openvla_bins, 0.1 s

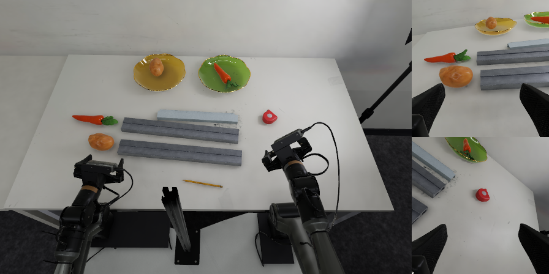R 252 31 822, 3 -44 90, 82 -50 -27, 98. L -341 81 845, 3 -61 79, 99 13 7, 100. Camera 889, 2 -52 -85

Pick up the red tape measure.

129 118 133 115 138 106 236 128 128 128 128 128 128 255
